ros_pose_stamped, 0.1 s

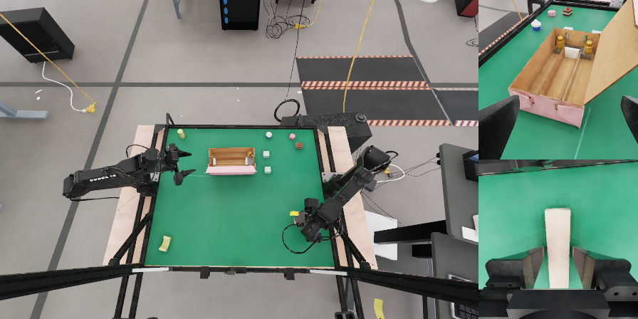R -164 -323 13, -1 0 -100, -100 8 1, 41. L 79 225 154, 29 -86 -42, -95 -32 0, 79. Camera -302 -5 1027, 41 1 -91, 1 -100 -1
right_pose: {position: {x: -0.1641, y: -0.3226, z: 0.0126}, orientation: {x: 0.677, y: -0.736, z: -0.003, w: 0.002}}
right_gripper: {position: 0.0407}
left_pose: {position: {x: 0.0789, y: 0.2248, z: 0.1538}, orientation: {x: 0.683, y: -0.491, z: 0.440, w: 0.314}}
left_gripper: {position: 0.0787}

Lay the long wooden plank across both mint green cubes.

right_pose: {position: {x: -0.1647, y: -0.3226, z: 0.0125}, orientation: {x: 0.677, y: -0.736, z: -0.002, w: 0.003}}
right_gripper: {position: 0.0174}
left_pose: {position: {x: 0.0787, y: 0.2247, z: 0.1538}, orientation: {x: 0.683, y: -0.492, z: 0.439, w: 0.314}}
left_gripper: {position: 0.0788}
